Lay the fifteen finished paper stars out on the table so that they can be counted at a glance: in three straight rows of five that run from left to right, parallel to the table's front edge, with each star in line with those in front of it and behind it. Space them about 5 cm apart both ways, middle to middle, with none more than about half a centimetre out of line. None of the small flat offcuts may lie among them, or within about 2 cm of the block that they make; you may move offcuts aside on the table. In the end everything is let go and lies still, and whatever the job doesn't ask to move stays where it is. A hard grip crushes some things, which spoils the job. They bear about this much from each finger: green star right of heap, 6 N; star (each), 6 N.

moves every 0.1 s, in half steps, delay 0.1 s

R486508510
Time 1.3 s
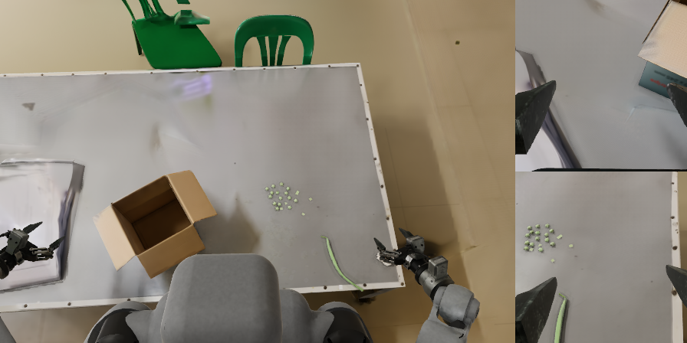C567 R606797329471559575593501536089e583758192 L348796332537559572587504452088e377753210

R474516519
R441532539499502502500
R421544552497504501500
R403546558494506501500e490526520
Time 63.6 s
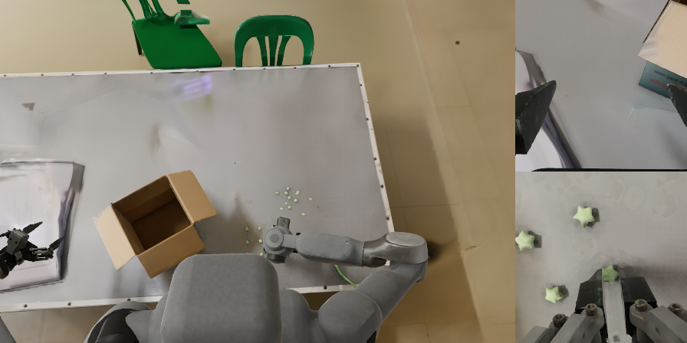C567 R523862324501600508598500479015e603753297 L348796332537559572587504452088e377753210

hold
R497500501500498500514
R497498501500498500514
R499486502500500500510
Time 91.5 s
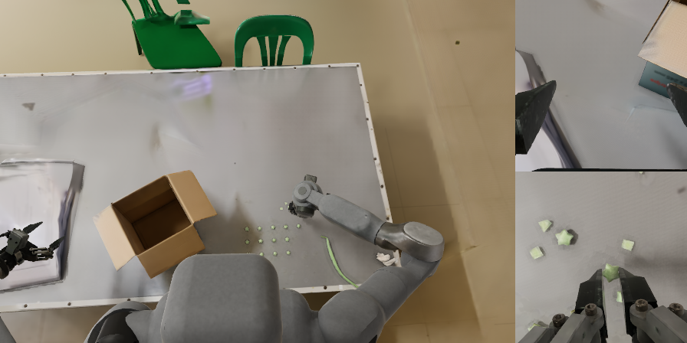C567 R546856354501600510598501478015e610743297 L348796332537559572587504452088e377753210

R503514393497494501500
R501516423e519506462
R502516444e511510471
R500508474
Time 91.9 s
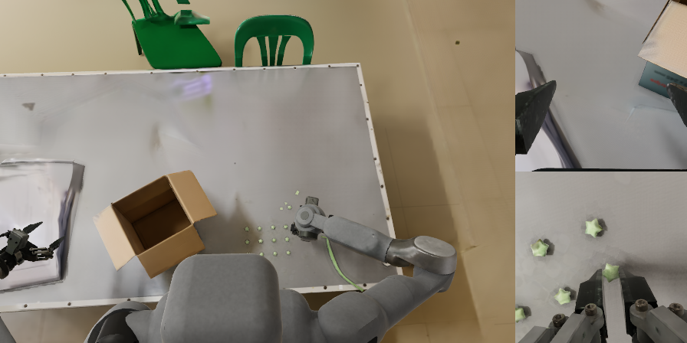C567 R547859339501600509598501481015e615742290 L348796332537559572587504452088e377753210

R499502490
hold
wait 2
R498508499
R499514497
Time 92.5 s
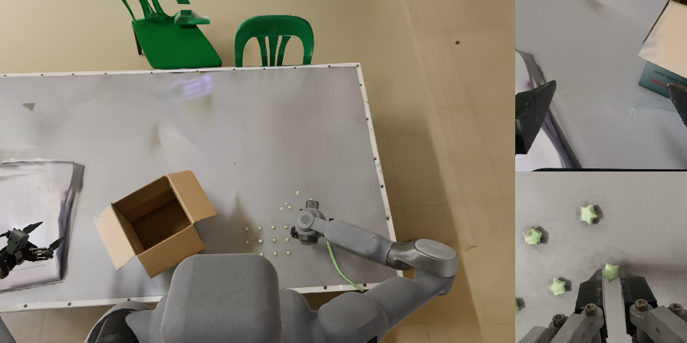C567 R547860338501600509598501481015e615743289 L348796332537559572587504452088e377753210

R501516498
R499512497
R499508497
R499504497
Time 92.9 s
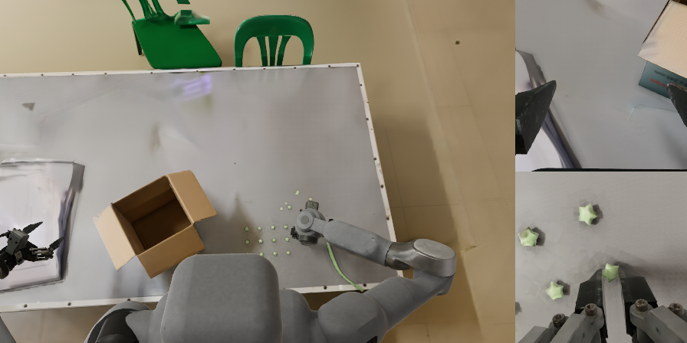C567 R547862338501600509598501481015e615743289 L348796332537559572587504452088e377753210

R499504497
R499504497
hold
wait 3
R500500500500498500514
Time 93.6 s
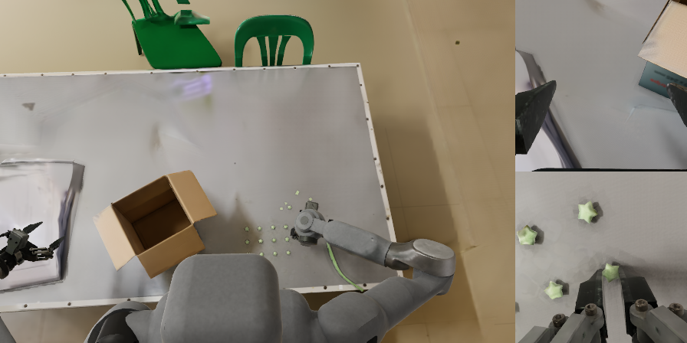C567 R547862337501600509598501481015e615744289 L348796332537559572587504452088e377753210

R500498500500498500514
R500486500500500500510
R500474500
R494464525500498500500
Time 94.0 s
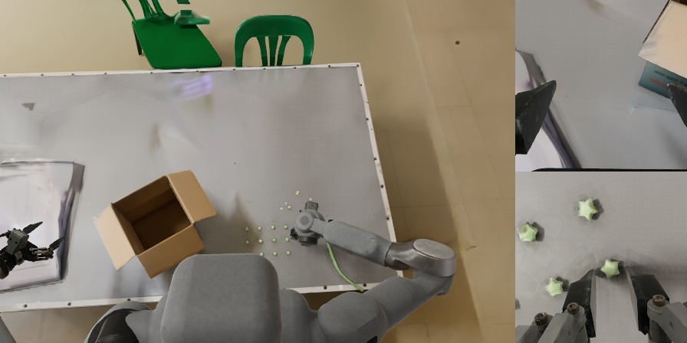C567 R547861337501600508598501481027e614743289 L348796332537559572587504452088e377753210

R489458548
R478466592503494499500
R470478620503492499500
R467488628504494500500e444524560
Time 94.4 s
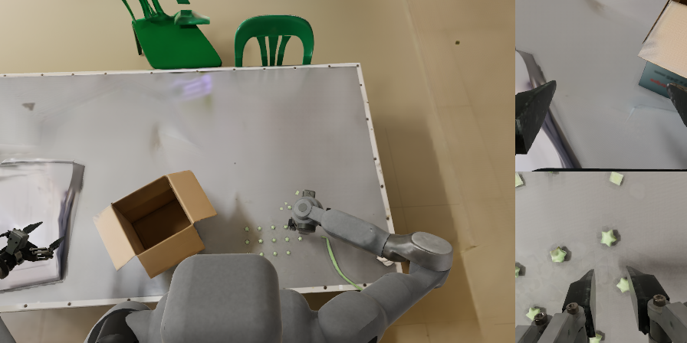C567 R542855350501600507599501486028e610744296 L348796332537559572587504452088e377753210

R473494620503496499500e444522557
R482506583500498500500
R488510556
R498506527
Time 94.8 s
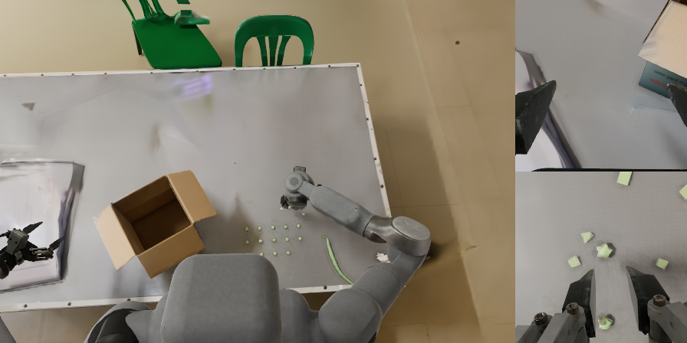C567 R538856367500600508599501488028e602747305 L348796332537559572587504452088e377753210

R500500512
R500498504
R498498503
R498496503
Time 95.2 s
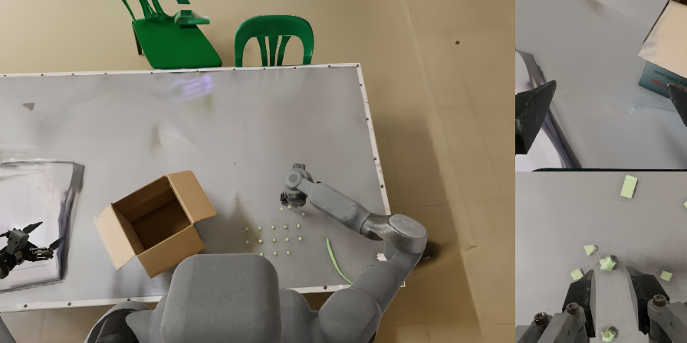C567 R538856369500600508599501488028e600747306 L348796332537559572587504452088e377753210

R501496503
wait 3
R500512500
R500526500
R500532496500498500495
R500530493498498499495
R500522493498500499495e494488513
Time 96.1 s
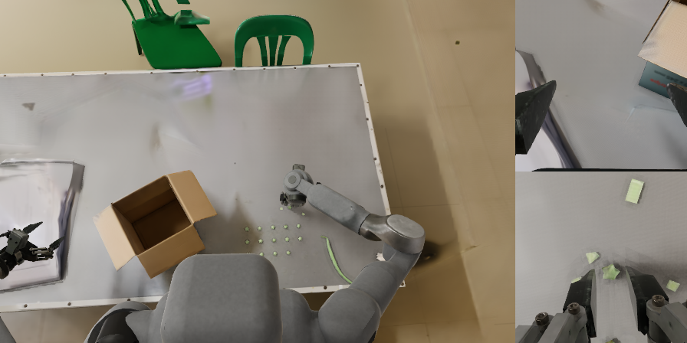C567 R538860370500600509599501488025e599748306 L348796332537559572587504452088e377753210

R499514494498500499495e497482517
R506506499499500497495
R502506501500500500495
R499506497500500500495
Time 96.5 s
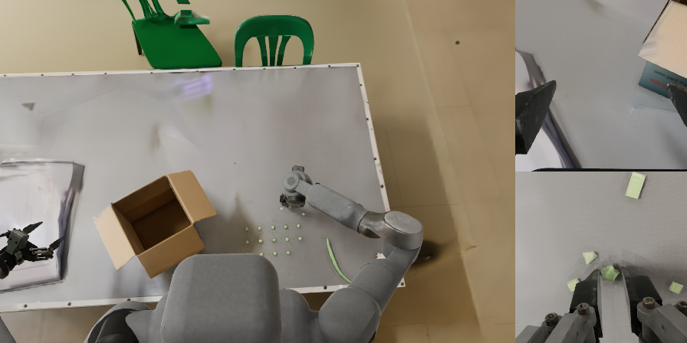C567 R538862369500600509599501488019e599746308 L348796332537559572587504452088e377753210

R502504497500500500495
R500504496e498486511
R500504496e498486511
R502504497
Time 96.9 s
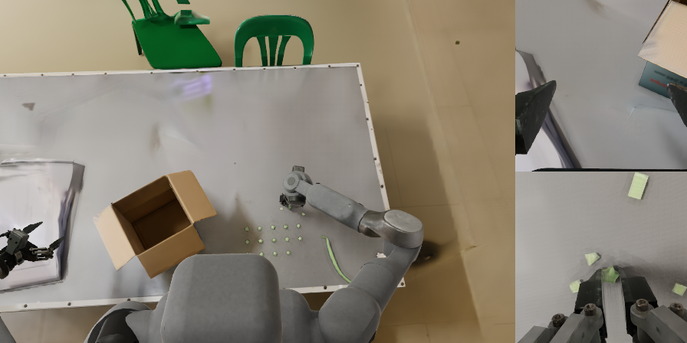C567 R538862369500600509599501488015e599745309 L348796332537559572587504452088e377753210

R500504496
R499502497
hold
hold
hold
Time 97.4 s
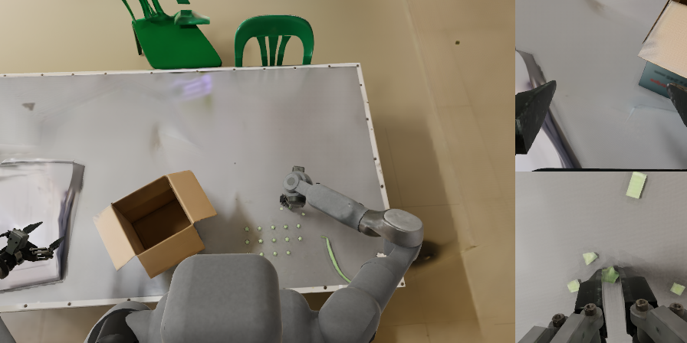C567 R538862369500600509599501488015e599745309 L348796332537559572587504452088e377753210

R501488498
R501476498
R507468485
R510468469
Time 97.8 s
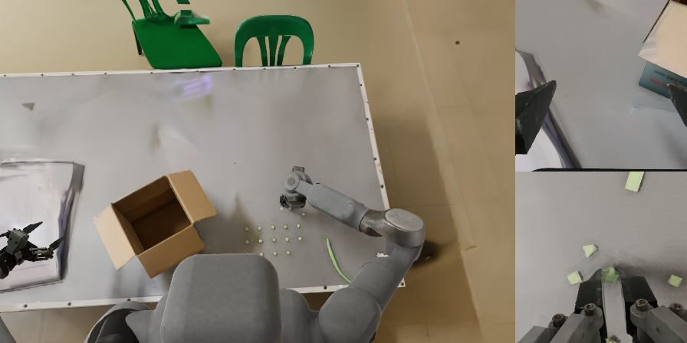C567 R538860367500600508599501489015e600744308 L348796332537559572587504452088e377753210

R517478428
R523486394
R529498374
R528502371
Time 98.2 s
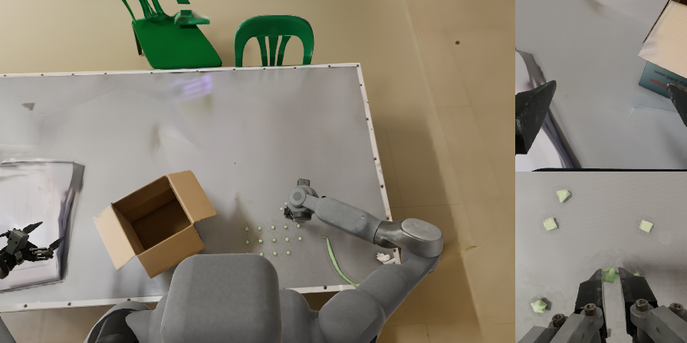C567 R543857349500600509599501488015e610740299 L348796332537559572587504452088e377753210

R524506381
R522510389
R516512421e523504451
R509512447e513508463
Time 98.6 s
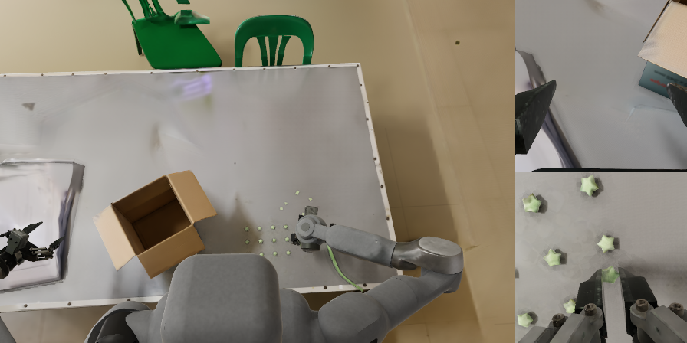C567 R547859328500600508599501489015e618738288 L348796332537559572587504452088e377753210

R503506480
hold
R502496508
R502496508
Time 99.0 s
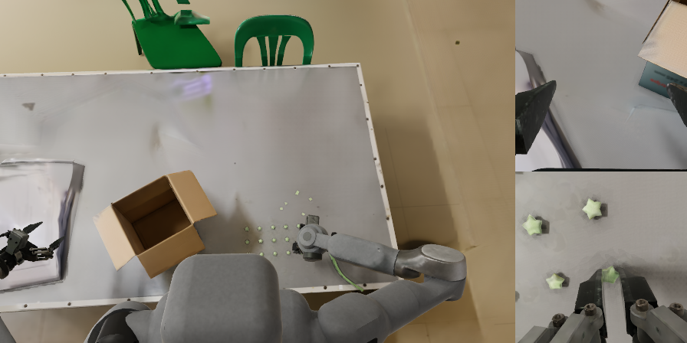C567 R547860324500600508599501489015e619739285 L348796332537559572587504452088e377753210

R502496508
R500496504
R501498503
hold
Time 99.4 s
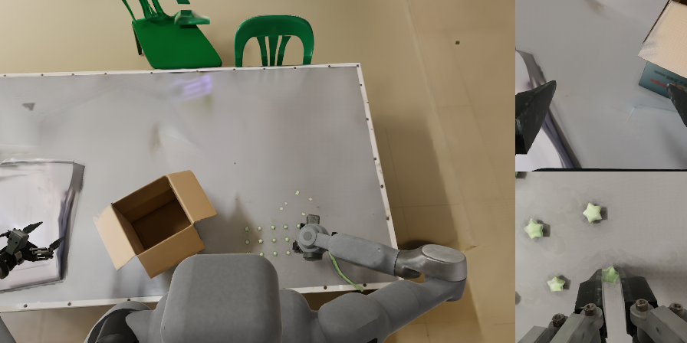C567 R548860325500600508599501488015e619739285 L348796332537559572587504452088e377753210

hold
R501506503
R499514502
R500516500
R499512494
R500508496
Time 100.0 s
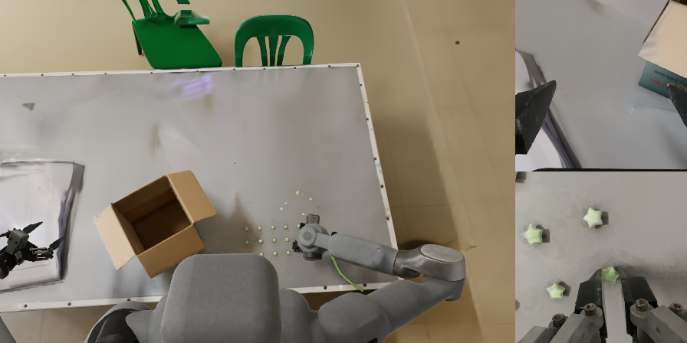C567 R548861326500600509599501488015e618740285 L348796332537559572587504452088e377753210

R499506494
R499504497
R498504496
R498504496
R500502496
R502502497
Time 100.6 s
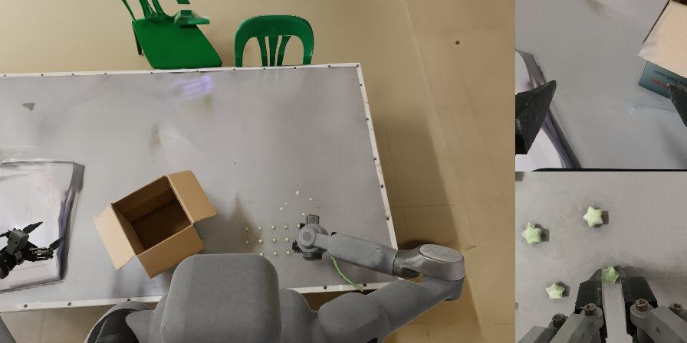C567 R547862326500600509599501488015e618740285 L348796332537559572587504452088e377753210

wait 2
R501500498498500499513
R500498500500500500513
R499486502500500500510
R499474502
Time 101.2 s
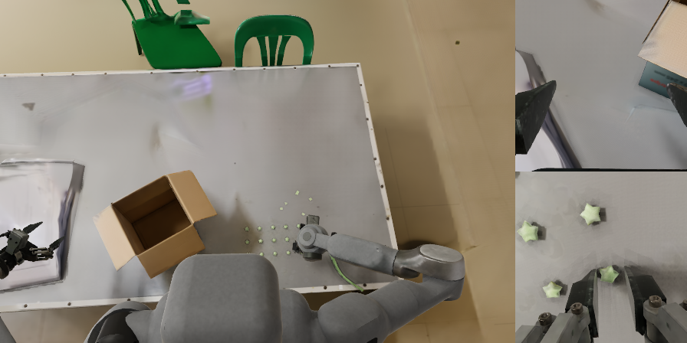C567 R548862325500600508599501488026e619739285 L348796332537559572587504452088e377753210

R488434509504490500540
R475400517509482501540
R452394532515470502540
R439406537521462501532e501494506
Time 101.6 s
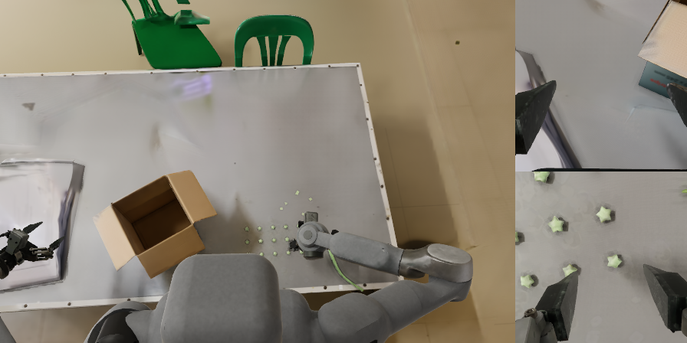C567 R543846328499599513600501501067e620735285 L348796332537559572587504452088e377753210

R451434526516470501521e497500505
R462456512508480503510
R486478508503492502500
R493490507
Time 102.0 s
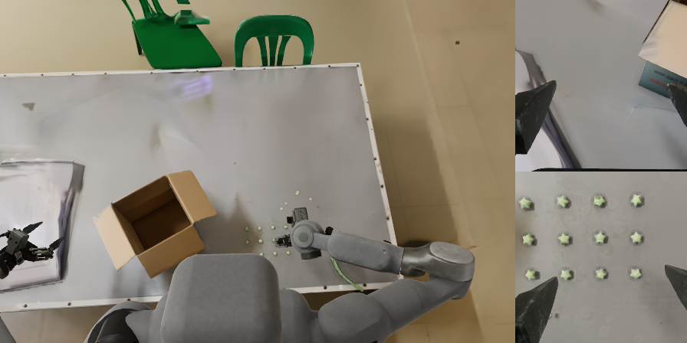C567 R537837331496598519599501516087e620734286 L348796332537559572587504452088e377753210

R500496504
R500496504
R500496504
R500496504
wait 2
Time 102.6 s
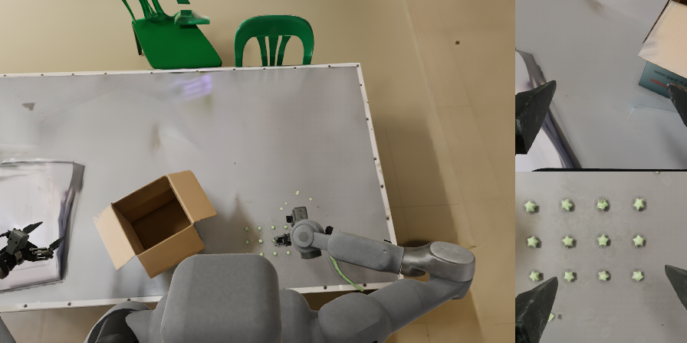C567 R536837331495598520599501516087e620734286 L348796332537559572587504452088e377753210

hold
hold
hold
hold
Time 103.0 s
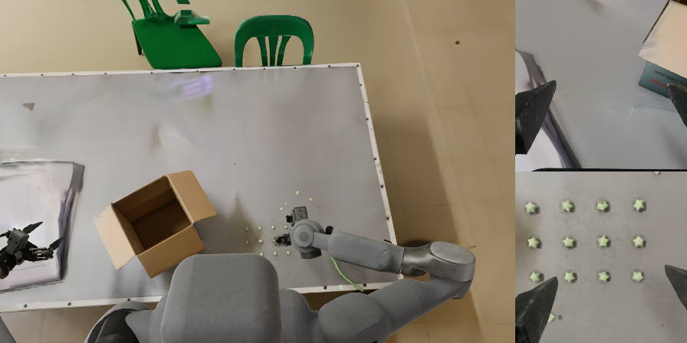C567 R536836332495598520599501516087e620734286 L348796332537559572587504452088e377753210

hold
hold
hold
hold
